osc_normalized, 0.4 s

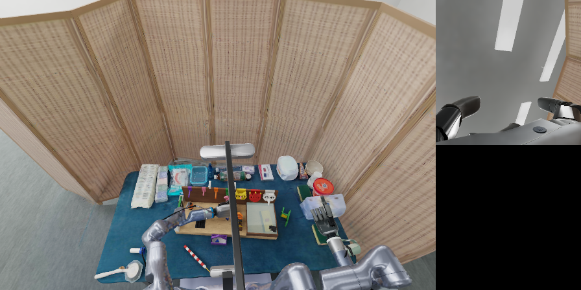R 320 -452 397, 54 2 84, 82 -23 -52, 68, tips -16 86 133, -23 146 135, -28 81 85, -45 82 78, -63 85 73. L 492 -36 110, 78 -12 -62, -24 -97 -11, 12, tips -6 95 114, 14 113 143, 16 84 79, 34 90 74, 51 88 66. Camera -105 22 1252, 69 -2 -73, -5 -100 -2

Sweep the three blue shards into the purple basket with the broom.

[0.000, 0.000, 0.000, 0.000, 0.000, 0.000, -0.39, 0.000, 0.000, 0.000, 0.000, 0.000, 0.000, 0.000, 0.000, 0.000, 0.000, 0.000, 0.000, 0.000, 0.000, 0.000, -0.002, -0.001, -0.003, 0.000, 0.000, 0.000, 1.00, 0.000, 0.000, 0.000, 0.000, 0.000, 0.000, 0.000, 0.000, 0.000, 0.000, 0.000, 0.000, 0.000, 0.000, 0.000]
